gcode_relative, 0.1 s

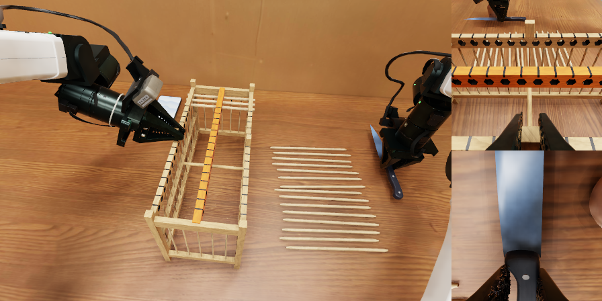R 437 -413 33, -2 1 -100, -4 -100 -1, 20. L 352 79 187, -3 -91 -40, -100 4 0, 12. Camera 23 -31 523, 66 3 -75, 7 -100 2

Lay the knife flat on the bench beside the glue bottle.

T1 G91 G1 X-0.2 Y0.1 Z-3.1 A0.0 B0.0 C0.0 S0.0
T2 G91 G1 X0.0 Y0.0 Z0.0 A0.0 B0.0 C0.0 S0.0
